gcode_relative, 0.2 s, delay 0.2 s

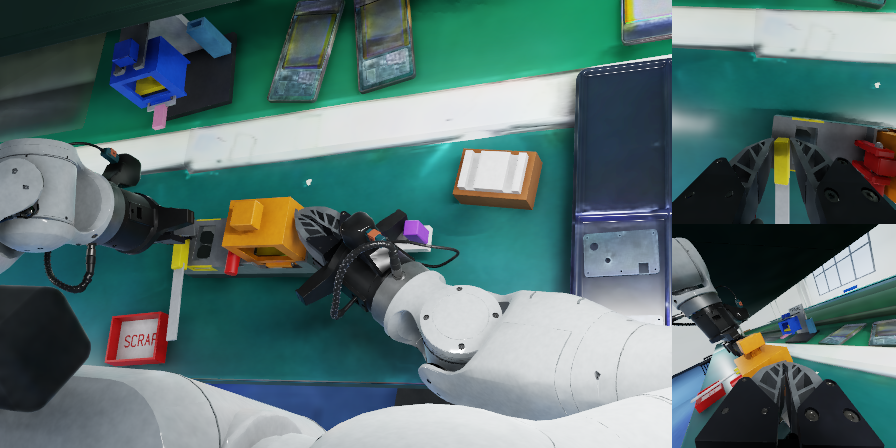R 311 129 87, 54 84 -2, 76 -51 -40, 0. L 298 328 59, 18 7 -98, 15 -99 -5, 18. Camera 19 -339 817, 32 48 -82, 17 -88 -45

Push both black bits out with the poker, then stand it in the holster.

T1 G91 G1 X-1.0 Y1.3 Z1.0 A0.3 B0.0 C0.3 S0.0
T2 G91 G1 X0.0 Y-0.5 Z0.0 A0.0 B0.0 C0.0 S0.0
